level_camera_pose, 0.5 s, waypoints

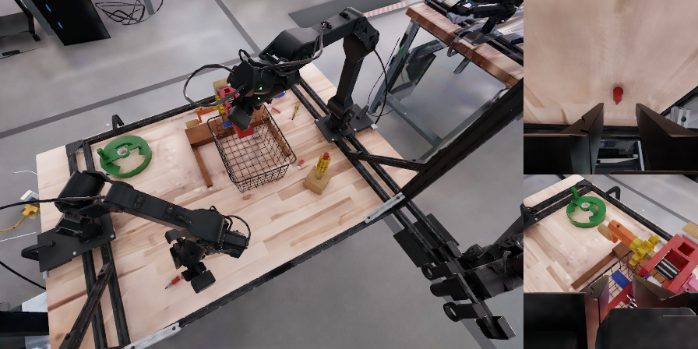R -75 502 499, -66 71 23, 31 -2 95, 20. L -218 728 108, -44 82 -35, 59 -3 -81, 29. Camera 774, 1 87 50, 100 -1 0
R481626375434571523531498595020 L445682277456582465559497419029

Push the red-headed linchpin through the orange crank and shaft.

R481626375434571523531497595019 L440689273454581464561499420029
